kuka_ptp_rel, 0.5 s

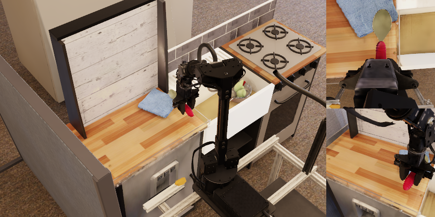R joints -21 7 32 0 50 -17, 254 -102 199, 1 -1 -100, -7 -100 1, 23. Camera -443 537 1134, 56 -44 -71, -62 -79 0

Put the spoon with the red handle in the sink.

PTP_REL {A1 -0.45, A2 0.26, A3 -0.01, A4 -0.08, A5 0.02, A6 0.28}
GRIP(0.0)
